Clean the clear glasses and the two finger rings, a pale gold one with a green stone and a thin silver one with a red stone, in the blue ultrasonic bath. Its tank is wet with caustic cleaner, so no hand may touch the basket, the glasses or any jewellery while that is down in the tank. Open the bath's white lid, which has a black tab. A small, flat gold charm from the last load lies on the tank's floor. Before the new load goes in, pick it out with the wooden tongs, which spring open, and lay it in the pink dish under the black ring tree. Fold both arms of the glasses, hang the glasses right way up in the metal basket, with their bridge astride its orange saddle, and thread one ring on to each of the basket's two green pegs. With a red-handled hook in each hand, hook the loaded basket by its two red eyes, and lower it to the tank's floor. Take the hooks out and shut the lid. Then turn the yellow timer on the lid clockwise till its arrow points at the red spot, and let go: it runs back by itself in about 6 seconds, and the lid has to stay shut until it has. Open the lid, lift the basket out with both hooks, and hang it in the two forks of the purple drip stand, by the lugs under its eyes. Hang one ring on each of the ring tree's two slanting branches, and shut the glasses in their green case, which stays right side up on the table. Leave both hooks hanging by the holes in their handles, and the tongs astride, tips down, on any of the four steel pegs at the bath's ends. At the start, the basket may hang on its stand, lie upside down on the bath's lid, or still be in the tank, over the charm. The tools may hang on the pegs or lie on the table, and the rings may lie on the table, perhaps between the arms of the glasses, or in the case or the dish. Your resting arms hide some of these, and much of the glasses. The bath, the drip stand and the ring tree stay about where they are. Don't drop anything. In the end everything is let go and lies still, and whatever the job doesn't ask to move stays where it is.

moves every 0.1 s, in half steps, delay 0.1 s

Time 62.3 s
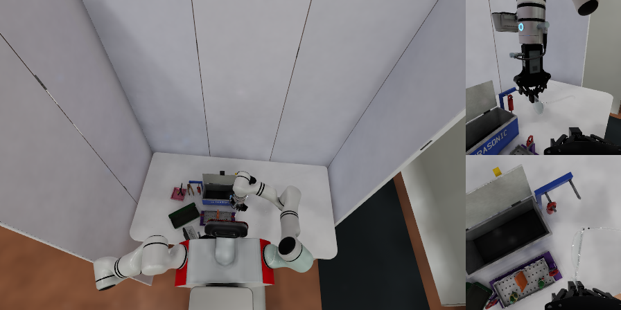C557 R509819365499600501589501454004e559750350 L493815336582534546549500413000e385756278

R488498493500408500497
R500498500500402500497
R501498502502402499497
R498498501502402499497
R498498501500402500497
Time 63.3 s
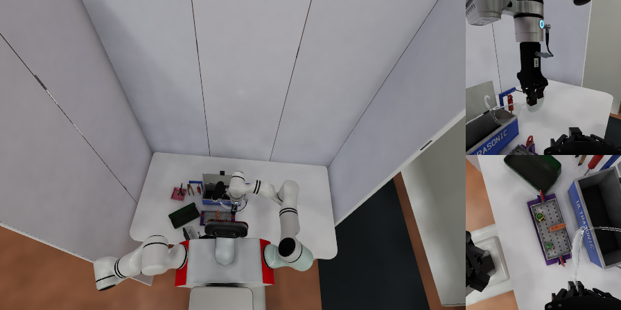C557 R506819364499600500524500597004e557743353 L493815336582534546550500413000e385756278

R501498502502402499497
R500498500502402499497
R498498501500400500497
R498498501500400500497
R498498501502402499497
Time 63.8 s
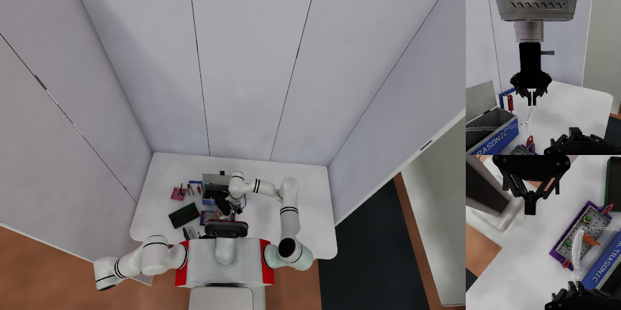C557 R506819364499600500435499576004e557739354 L493815336582534546550500413000e385756278

R498500501502402499497
R498500501500402500497e500498500
R500498500500402500497e500500500
R499500498502402499497
R480502495502432499497
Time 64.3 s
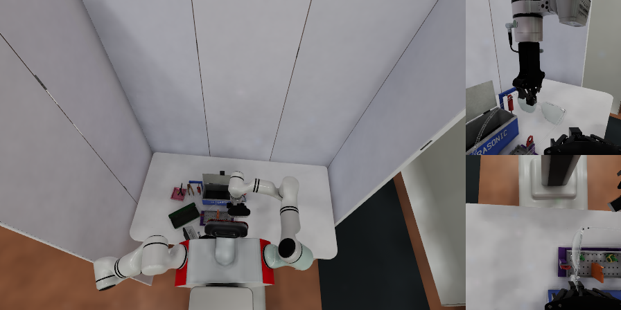C557 R506819364499600500401499483004e556737355 L493815336582534546550500413000e385756278

R457502495500460500497
R451512503498466501497
R461520511499472498497
R471520514499480498497
R476518511500482500497
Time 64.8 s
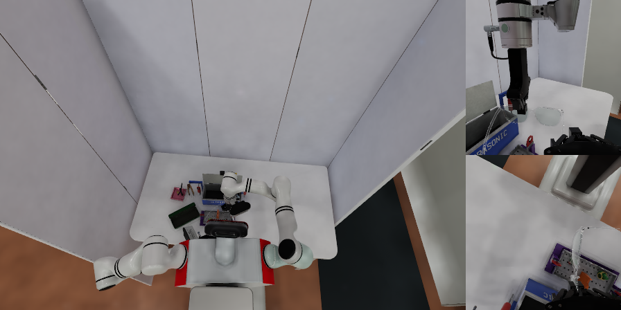C557 R498821366500600500409500458004e549737355 L493815336582534546550500413000e385756278

R482514511500486500497
R486512510500490500497
R488510510500492500497
R491510507500492500497
R491508507500492500497
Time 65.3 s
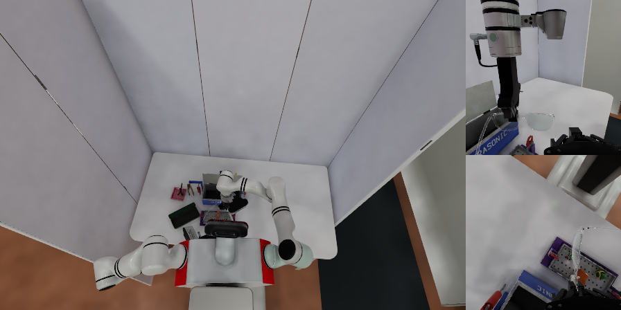C557 R495824369500600500414500449004e544738354 L493815336582534546550500413000e385756278

R491508507500492500497
R491508507500492500497
R493506504
R496502501
hold
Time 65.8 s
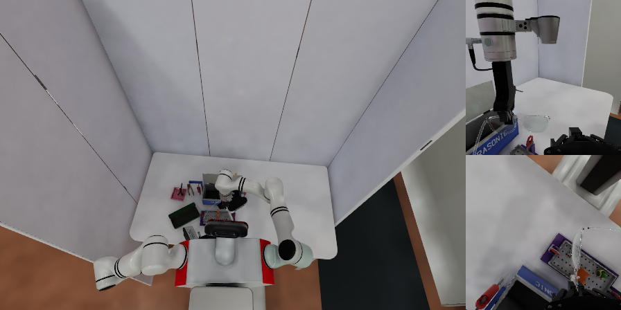C557 R493826371500600500416500445004e542738354 L493815336582534546550500413000e385757278

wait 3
L511522509
L520546519
L510536537
L495516549
L488504560
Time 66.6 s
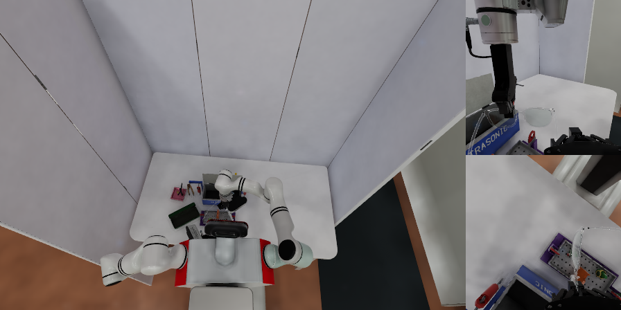C557 R493826371500600500417500445004e542738354 L495822341582535546550499413000e388761283

L486500562
L496498561e496498561
L505500557
L518500541
L523498531
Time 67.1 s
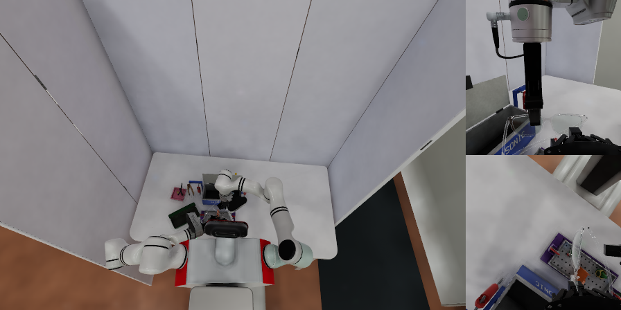C557 R493826371500600500417500445004e542738354 L494823356582534546549500413000e387761297

L489494511
L449490496
L428474510
L430454530
L443454549
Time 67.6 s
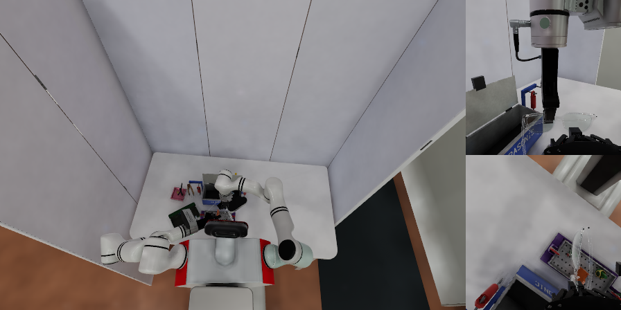C557 R493826371500600500417500445004e542738354 L484817360582534546550499413000e383754302

L453470555
L464482548
L467490551
L466496557
L468498557
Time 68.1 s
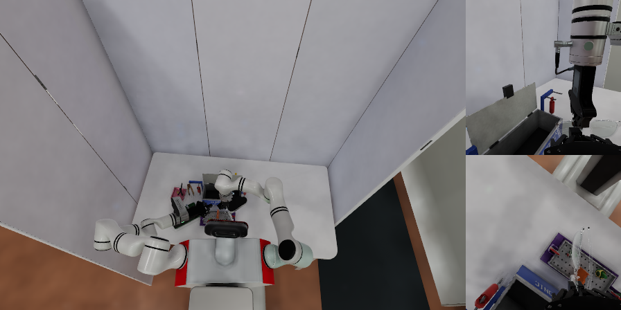C557 R493826371500600500417500445004e542738354 L474813373582534547550499413000e381745312

L483524544
L496550537
L505542519
L521522492e510534485
L533518470e505536467
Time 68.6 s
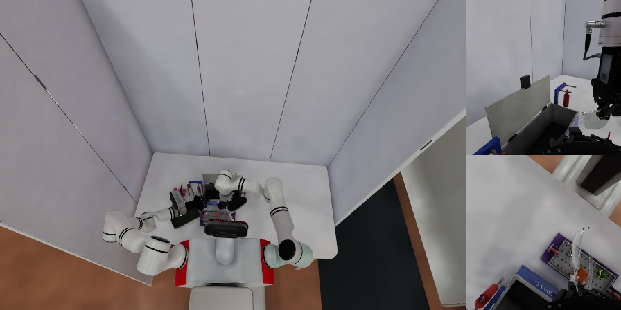C557 R493826371500600500417500445004e542738354 L472821381581535547550500413000e385748318

L540514456
L543500455
L549494466
L552492477
L548492493
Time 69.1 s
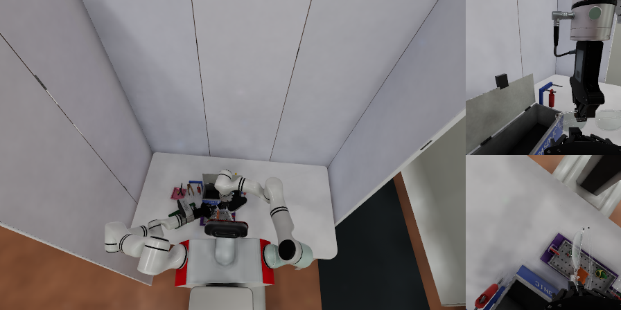C557 R493826371500600500417500445004e542738354 L482823371582535546549500413000e385755310

L540494501
L507490496
L484484486
L471486485
L483492490
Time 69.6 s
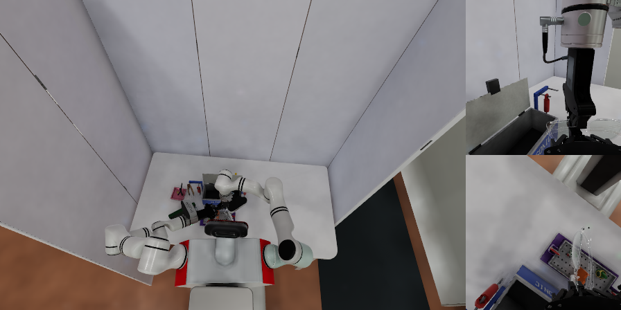C557 R493826371500600500417500445004e542738354 L485821369582534547550500413000e386756308

L488494493
L489490491
L487492491
L487494491
L488494493
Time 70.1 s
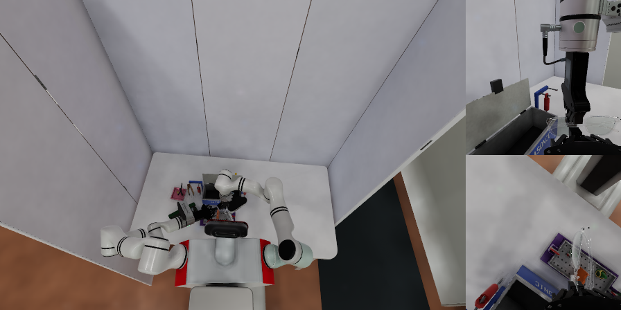C557 R493826371500600500417500445004e542738354 L482819367582534547550500413000e383753306

L490494493
L490494493
L492494494
L497496497
L501496498
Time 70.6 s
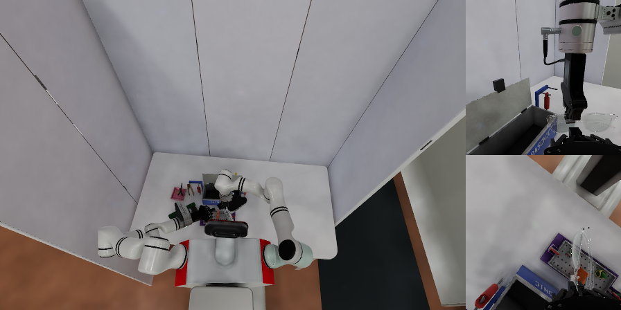C557 R493826371500600500417500445004e542738354 L479818366582534547550500413000e382751305

hold
hold
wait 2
L482504517502488499528
L467508536505476496528
L455512548507470494522
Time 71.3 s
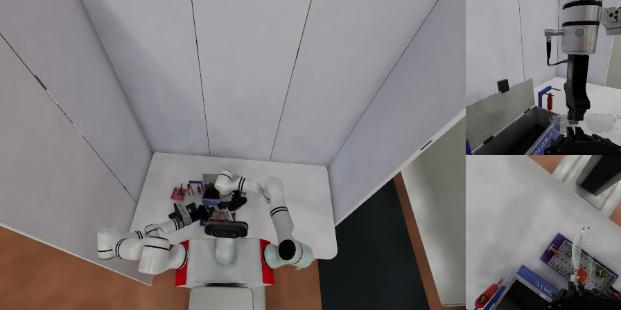C557 R493826371500600500417500445004e542738354 L476819369578533553556501417023e383753302

L452510553506468492505
L469506536503480495500
L470506535503482495500
L458508549507476494500
L460510544505478496500
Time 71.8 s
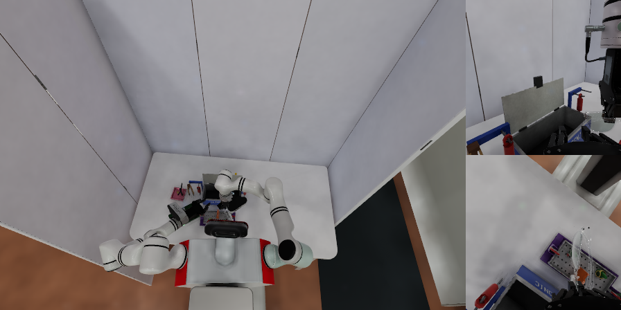C557 R493826371500600500417500445004e542738354 L467821379568527569571502430028e386760294

L462508542505476495500
L456508550509472493500
L468508534505480495500
R488508493500506500497 L475504530505480495500
R478514489500510500497 L470504535507478494500
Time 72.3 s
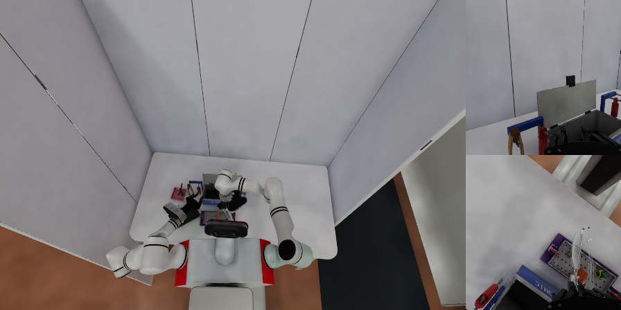C557 R493826371500600500416500446004e542738354 L457823390553521582584502445028e393767290

R480512489502506499497 L478506525505482495500
R495504497502540499497 L491500513503492497500
R500502500500578500497 L497500503
R502500501500588500497 L499500502
R502502499500588500497
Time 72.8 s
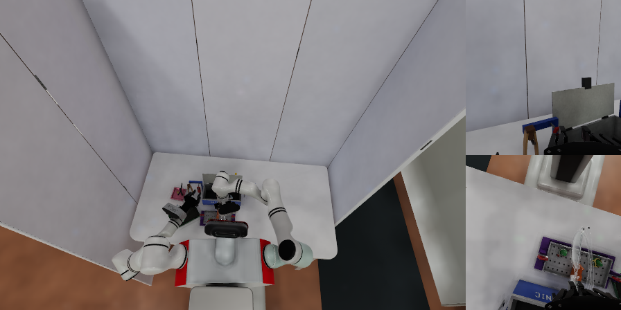C557 R490828369500600500401500484004e539740353 L454824393546517587588501453028e398771288

R502502499500588500497
R502502499500588500497
R502500499499588498497
R502500499499588498497
R500500500500588500497
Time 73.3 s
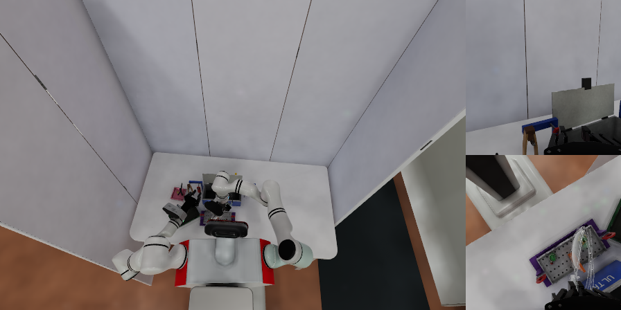C557 R490828369500600500423500564004e539742352 L454824394546517587588501453028e398772288

R500502500500588500497
R502502501500586500497
R502502499500588500497
R495510495502554499497
R485516490502518499497
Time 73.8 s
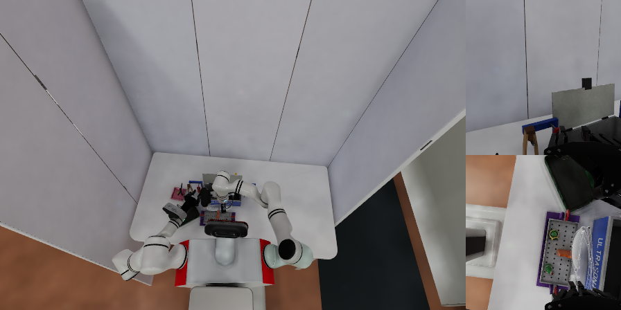C557 R490828370500600501492499600004e539744351 L454824394546517587588501453028e398772288

R482516488500506500497
R491516496
R498516499
R502516499e499494502
R502516501e499492502
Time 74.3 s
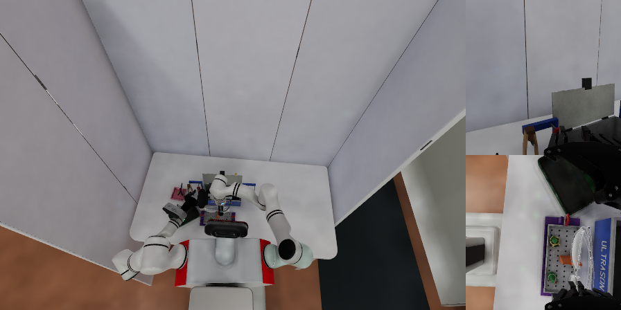C557 R487832367500600501497499600004e536746350 L454824394546517587588501453028e398772288

R499510504
R501510504
R500510500
R502506499
hold
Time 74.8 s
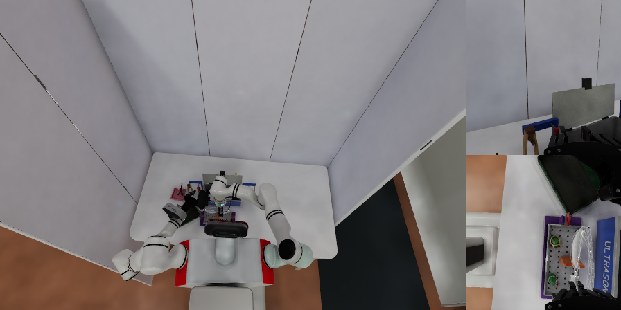C557 R487835368500600501497499600004e536746350 L454824394546517587588501453028e398772288

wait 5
R500518500
R501532498500502500497
R501526496
R499520496
R498520501
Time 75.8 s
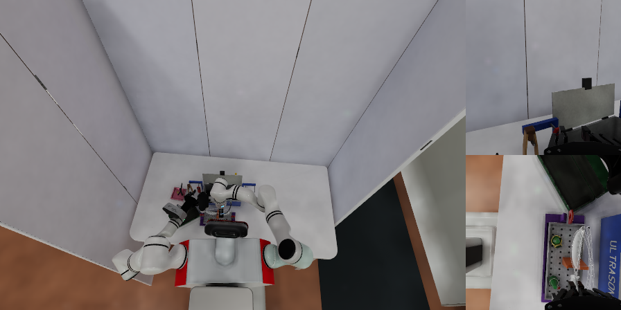C557 R487839368500600501498499600004e536748349 L454824394546517587588501453028e398772288

R499520498
R499518498e494494502
R499512498e495490504
R497506503
R499510502
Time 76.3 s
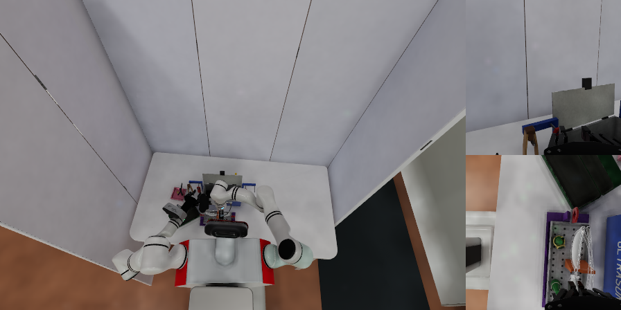C557 R487844367500600501498499600004e535748348 L454824394546517587588501453028e398772288

R500514500
R498512499
R500506500500500500514
R499502498500500500509
R500500500500500500506
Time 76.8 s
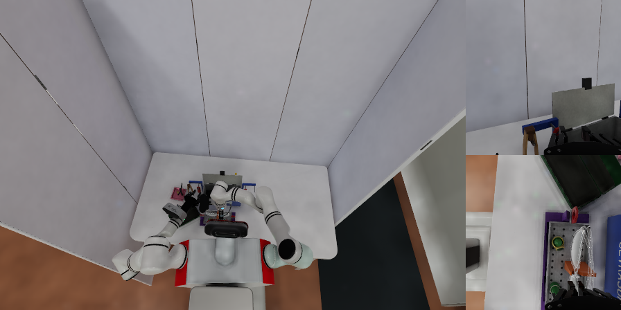C557 R487846367500600501499499600009e534749348 L454824394546517587588501453028e398772288

hold
hold
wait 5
R500488500
R499476498
R500468500
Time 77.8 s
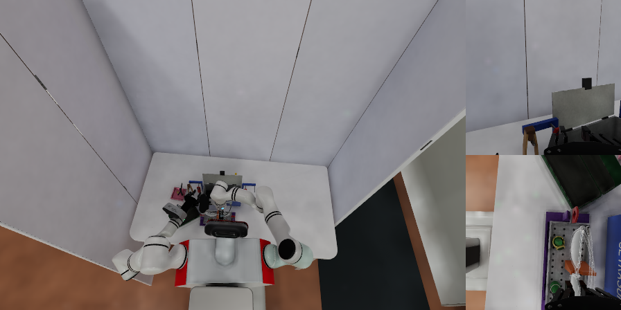C557 R487844367500600501498499600013e536748349 L454824394546517587588501453028e399772287

R501466502
R506462500504506505500 L498506501494488502500
R512460499509508510500 L496514501488476503500
R527478501515514517500e590494516 L501520498487470499500
R534494501521520521500e605508506 L498522501487468499500
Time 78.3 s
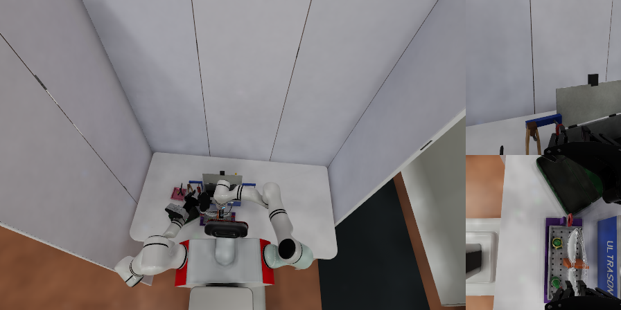C557 R487835366494600505503495600013e544746351 L453826394536522591593502463028e405775281

R539502499522520525500 L500522500487468499500
R535502500522520525500 L498520501487468499500
R541502505520520526500 L500520500487468499500
R538500508520518528500 L499516502489468499500
R544502515518520528500 L501508502494480493500
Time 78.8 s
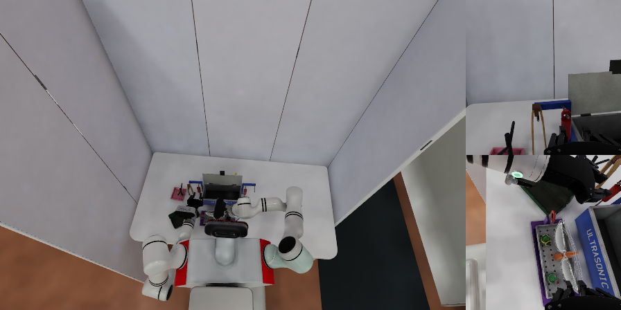C557 R495835365474593526523480595013e569752346 L453831394510532594599504488028e431781270

R544502515516518529500 L498508499496488493500
R549504519516518529516 L501504498498496494500
R549504518514518529516
R550504521515518531511 Le472500510
R548502522513516532500e562532360 Le464502514
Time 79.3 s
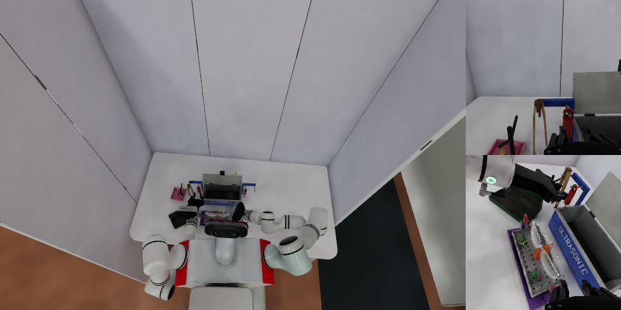C557 R505834370456578545543474587027e592760326 L453832394505534594600501495028e432781270

R549504526513516532500e542528361
R546504524512520534500
R542502524512516534500
R537498529512512534500 Le464500520
R534496532512510536500 Le457500525
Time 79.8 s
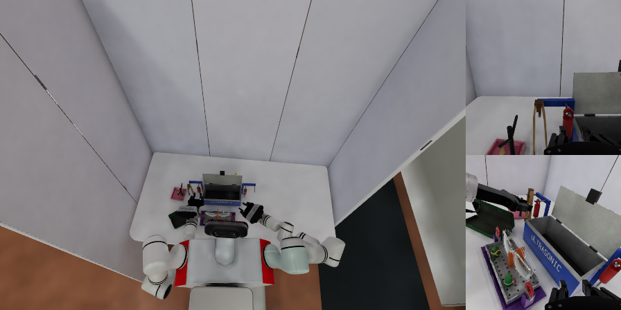C557 R516835378443556560561479577028e601765299 L453832394505534594600500495028e429781272

R529494536513510538500
R522494533512508534500
R513490532511506530500e487510535
R508490527507504525500e490506546 Le467498524
R506488523502504516500 Le462498527
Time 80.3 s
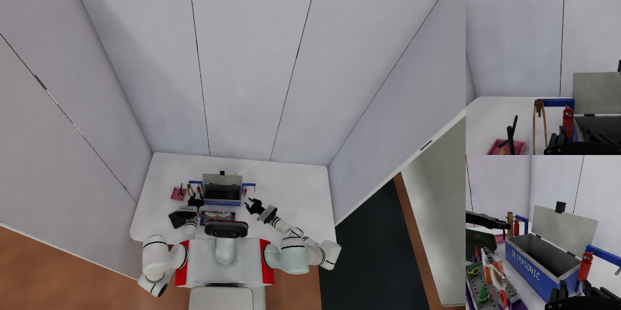C557 R523835386436533569570490570028e597769297 L453832394505534594600500495028e424781274

R502492514503502512500
R501496512504502513500
R503498512504502513500
R499494511503500512500 Le474498524
R501496510503502510500 Le472498527
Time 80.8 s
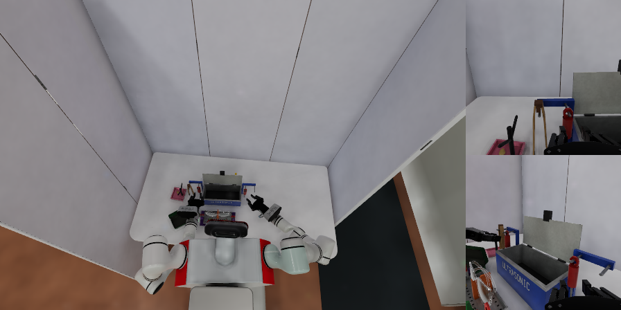C557 R526834390434524571573496568028e594772302 L453832394505534594600501495028e420781277

R503496510503502510500
R503496510503502512500e479510522
R500496508502500508500e485506521
R495494504 Le484498517
R496496501 Le484498517
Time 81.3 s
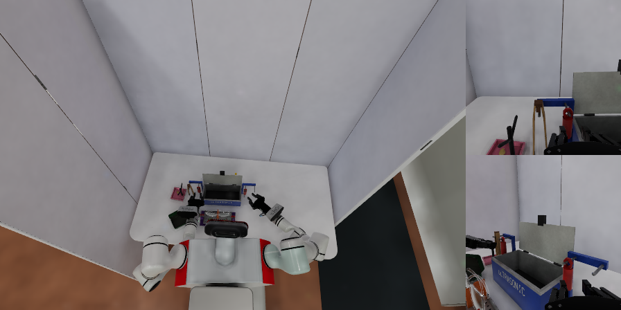C557 R527834393434518573574500567028e590773306 L453832394505534594600501495028e418781279

hold
hold
hold
R485502514 L499506517
R478506525 L500512529
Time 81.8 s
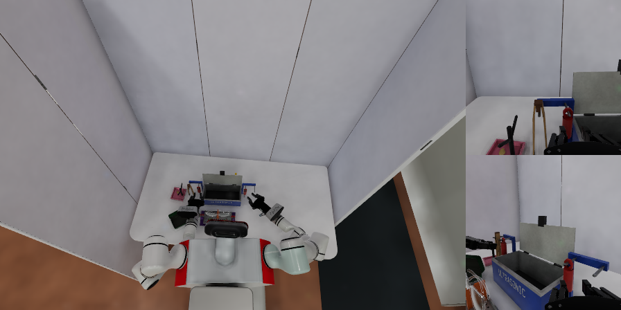C557 R527834393434518573574500568028e590774306 L453833395505534594600501495028e416781282

R477502521502500499500 L499508527
R482502517 L504506522
R486504516 L502506520e493500535
R488502516 L503506518e491500536
R491500513 L500504515
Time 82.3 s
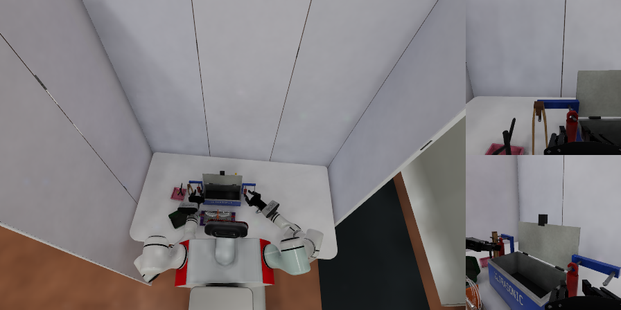C557 R522835398433518573574499568028e585775310 L453835401505534594600500495028e416782288

R493502512 L499504513
R493504510 L499504513
R491502511 L502504514
R491500511 L502504514e494498529
R494498508 L501502510e489496528
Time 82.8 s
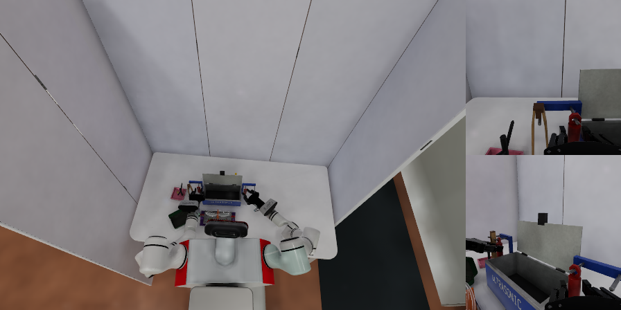C557 R520836400434518573574499568028e583776312 L453836404505534594600501495028e416782292

R497498505500500500472 L499500504500500500472
R501500502499500498472 L500500500500500500472
R501500502500500500484 L500498500500500500483
R502502501500500500484 L500498500500500500484
R500500500500500500484 L500498500500500500484
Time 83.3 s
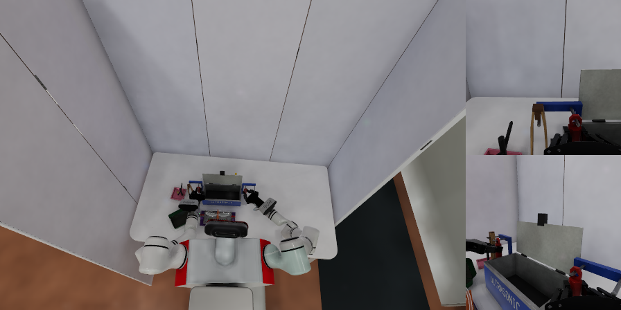C557 R519835401434518573574499568018e582776313 L453836404505534594600500495018e415781295

L500500500
hold
R504502499
hold
hold
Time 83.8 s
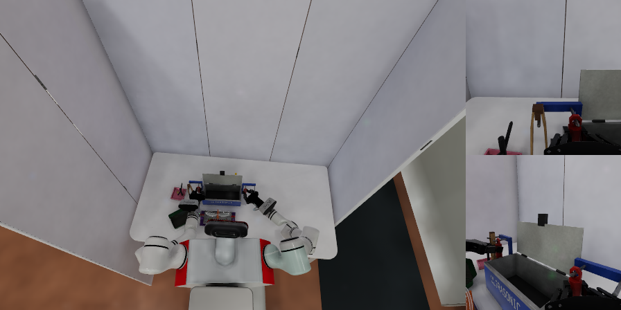C557 R519835401434518573574499568018e583776313 L453836404505534594600500495018e415781295

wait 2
R499496490 L499496490
R498490478 L498490480
R500492463 L497490466
R501492452 L496492455
R494478441500488500490 L497466461499502498490
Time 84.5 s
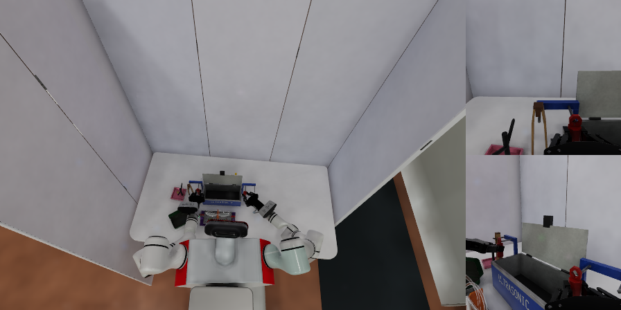C557 R518834395433518572573498568018e587775309 L453835399505534594600500495018e413780291

R492468436498474501490 L498438471
R495462445499472498490 L497428476498504494490
R493464454501472498490 L497434476498504492490e458474476
R490466455502474499490 L498436478500506492490
R483470449502476499490 L501454458500508492490
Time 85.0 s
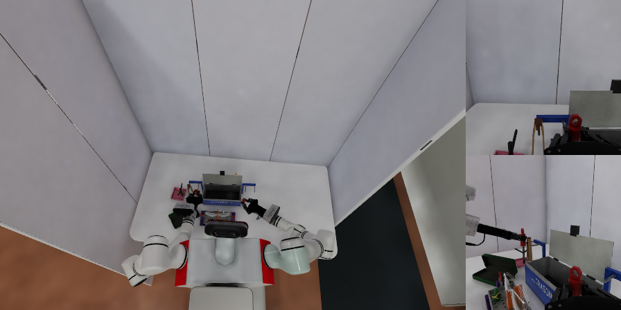C557 R516826381420518557558499582018e597767308 L453819392510534594600497491018e405775282

R475470441500478500490e524466512 L500472440498510492490
R476472438500480500490e524468510 L501484429497510490490
R489482468500490500490 L499488459499506496490e490476455
R483494467500500500490 L500500454499506496490e495474452
R470498452500508500490 L502500439499508490490
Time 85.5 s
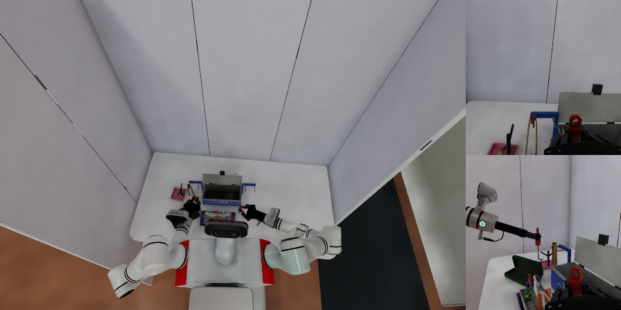C557 R510820368412518544545499589018e602761308 L453813380518534592598489484018e397767272

R463498442499510502490 L502508425498512494490
R481502468497508503490 L500504456499508498490
R487500489497518503490 L499528467498508499490
R485500498500528500490 L501544466498510492490
R481500493497524503490 L500542469499510496490
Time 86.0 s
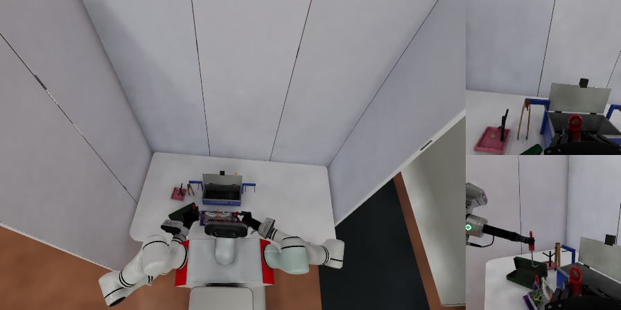C557 R504819359417517554554498584018e601765295 L453817367527534590596481478017e394761267

R488504503497524503490 L501534487502506499490
R490502509499526502490 L501536498e511516503
R489500505499524502490 L502532501e516518500
R495500505499516502490 L501518502
R497508505499510502490 L501506502
